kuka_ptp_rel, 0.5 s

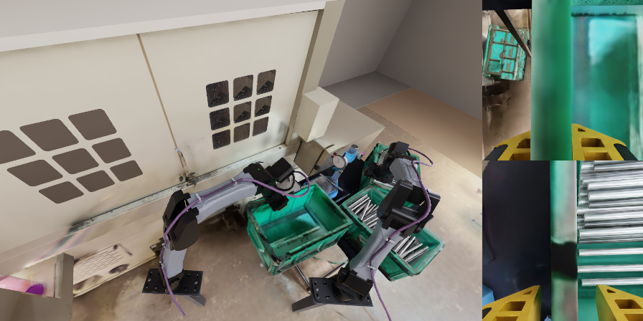R joints -28 122 106 -46 -1 -1, 461 -555 123, 41 -19 -89, -45 -89 -2, 35. L joints -54 111 105 -58 9 6, 253 -83 192, 13 -44 -89, -89 -45 9, 8. Camera -123 56 858, 66 3 -75, 5 -100 1

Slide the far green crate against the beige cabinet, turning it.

R: PTP_REL {A1 -3.34, A2 -5.93, A3 6.49, A4 -9.12, A5 -2.39, A6 -3.23}
R: GRIP(49.8)
L: GRIP(0.0)
